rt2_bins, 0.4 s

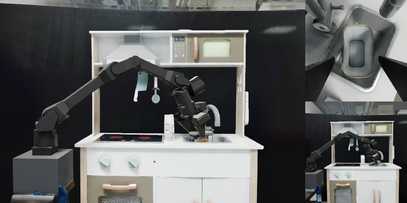R 527 254 27, 38 21 -90, 46 -89 -1, 86. Camera 386 -881 203, -4 100 -4, 100 4 0

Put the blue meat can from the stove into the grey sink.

0 115 113 177 128 128 128 0
